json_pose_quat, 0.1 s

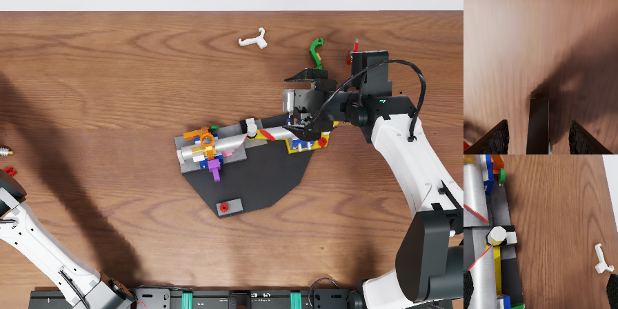R 403 -98 175, 34 72 -61, 88 -3 47, 94. L 349 613 31, -3 0 -100, 100 4 -3, 43. Camera 41 24 908, 32 0 -95, 0 -100 0
{"right": {"position": [0.403, -0.098, 0.175], "rotation": [0.109, -0.574, -0.689, -0.429], "gripper": 0.094}, "left": {"position": [0.349, 0.613, 0.031], "rotation": [0.008, -0.694, -0.720, 0.011], "gripper": 0.043}}

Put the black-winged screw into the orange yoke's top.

{"right": {"position": [0.406, -0.101, 0.183], "rotation": [0.095, -0.575, -0.687, -0.433], "gripper": 0.095}, "left": {"position": [0.349, 0.614, 0.035], "rotation": [0.006, -0.701, -0.714, 0.002], "gripper": 0.044}}
